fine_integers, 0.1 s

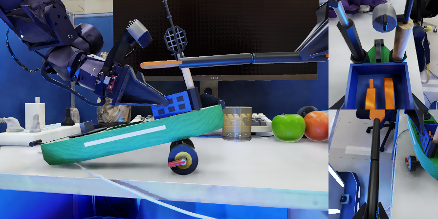R 245 -175 162, 2 80 -60, 100 -3 -1, 11. L 375 -12 110, -5 -93 -36, -100 6 -1, 60. Camera -33 -16 111, 100 0 -4, 0 -100 0
24544,-17504,16185,-16961,-16304,-8447,1065,37547,-1190,10956,14190,-15135,9859,6007

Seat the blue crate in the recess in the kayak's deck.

24550,-17502,16188,-16956,-16292,-8446,0,37535,-1002,10048,14624,-15117,9611,1903
